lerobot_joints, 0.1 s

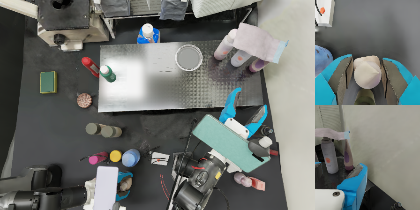R joints -26 17 -36 -26 38 162, 192 -464 297, 69 -67 -26, -70 -72 0, 74. L joints -96 68 -40 -3 33 139, -62 -45 36, -10 -53 -84, -98 18 0, 48. Camera 120 -193 855, 15 0 -99, -10 -100 -1
{"right_j1.pos": -25.7, "right_j2.pos": 16.5, "right_j3.pos": -35.8, "right_j4.pos": -26.0, "right_j5.pos": 38.4, "right_j6.pos": 161.6, "right_grip.pos": 47, "left_j1.pos": -96.5, "left_j2.pos": 68.1, "left_j3.pos": -40.4, "left_j4.pos": -2.9, "left_j5.pos": 33.5, "left_j6.pos": 138.6, "left_grip.pos": 30}

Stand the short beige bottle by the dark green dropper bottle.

{"right_j1.pos": -25.7, "right_j2.pos": 16.5, "right_j3.pos": -35.8, "right_j4.pos": -26.0, "right_j5.pos": 38.4, "right_j6.pos": 161.6, "right_grip.pos": 47, "left_j1.pos": -96.4, "left_j2.pos": 69.4, "left_j3.pos": -40.3, "left_j4.pos": -2.9, "left_j5.pos": 32.9, "left_j6.pos": 139.0, "left_grip.pos": 45}
